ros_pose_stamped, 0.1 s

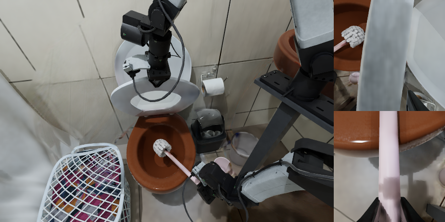R -212 258 395, -11 54 -83, 97 23 2, 20. L -250 528 764, -1 32 -95, 29 91 31, 34. Camera -438 69 1122, 30 62 -72, 88 -48 -4
right_pose: {position: {x: -0.2125, y: 0.2576, z: 0.3951}, orientation: {x: -0.593, y: -0.751, z: -0.188, w: 0.221}}
right_gripper: {position: 0.0195}
left_pose: {position: {x: -0.2499, y: 0.5279, z: 0.7637}, orientation: {x: -0.143, y: -0.976, z: -0.160, w: 0.026}}
left_gripper: {position: 0.0340}

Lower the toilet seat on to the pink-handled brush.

right_pose: {position: {x: -0.2111, y: 0.2519, z: 0.3911}, orientation: {x: -0.593, y: -0.755, z: -0.180, w: 0.215}}
right_gripper: {position: 0.0000}
left_pose: {position: {x: -0.2573, y: 0.5091, z: 0.7597}, orientation: {x: -0.162, y: -0.967, z: -0.193, w: 0.025}}
left_gripper: {position: 0.0344}
